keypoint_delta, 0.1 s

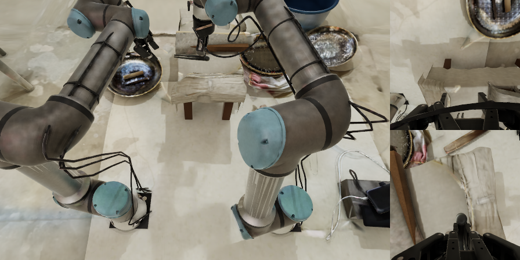R 25 625 698, -2 100 1, -22 0 -98, 16. L -161 623 709, 50 87 -1, 0 1 100, 61. Camera 986, -1 87 50, 100 1 0

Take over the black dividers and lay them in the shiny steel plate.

R400520511493500483508500513 L500500500500500496500500505
